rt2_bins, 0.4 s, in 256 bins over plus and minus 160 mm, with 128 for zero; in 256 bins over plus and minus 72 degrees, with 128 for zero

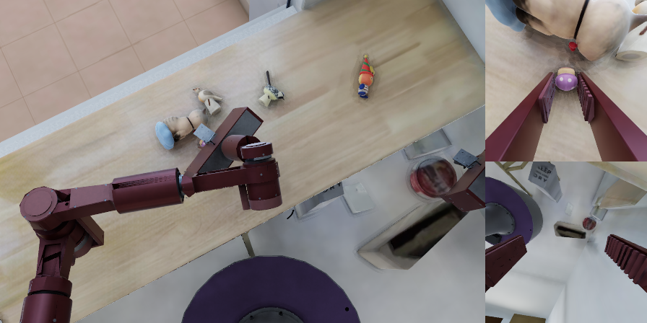R 317 -417 82, 0 1 -100, 63 -78 -1, 92. L 475 86 22, 29 30 -91, 72 -70 0, 24. Camera 224 45 1044, 19 -3 -98, -13 -99 0

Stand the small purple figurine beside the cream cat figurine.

0 128 128 128 128 128 128 0 128 130 152 134 133 116 208
